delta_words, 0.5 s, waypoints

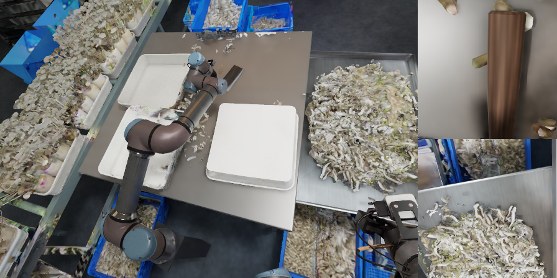R 279 617 62, 24 86 45, -90 2 44, 88. L -192 1039 927, 20 95 24, -77 0 64, 17. Camera 1058, -21 86 46, 97 24 0

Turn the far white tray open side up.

L left 8 up 39 near 9 open 71
